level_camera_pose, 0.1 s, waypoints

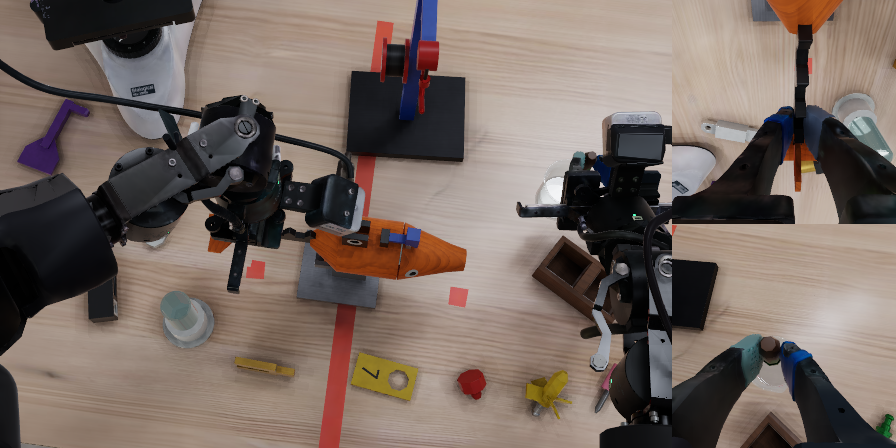R 243 790 325, -1 62 78, 100 1 1, 13. L -74 802 261, 1 100 0, -15 0 -99, 6. Camera 910, 0 95 32, 100 0 0
R561697331499562578600501501013 L481700315501600500485500401006

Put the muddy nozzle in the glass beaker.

R560698331498562578600501501000 L481700315500600500486500401000
